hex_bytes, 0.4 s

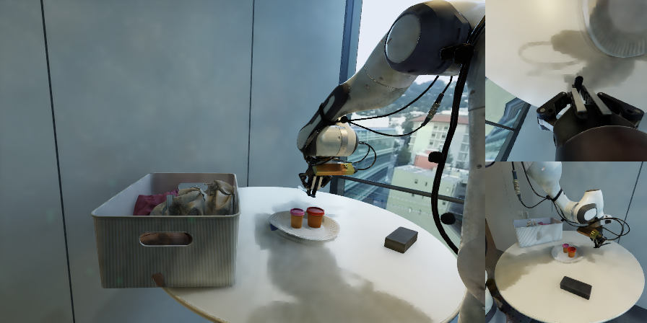R 285 274 932, -5 93 35, -99 0 -15, 18. Camera 339, 0 16 99, 100 -3 0

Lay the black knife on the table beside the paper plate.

A5463E77B800800800FFF
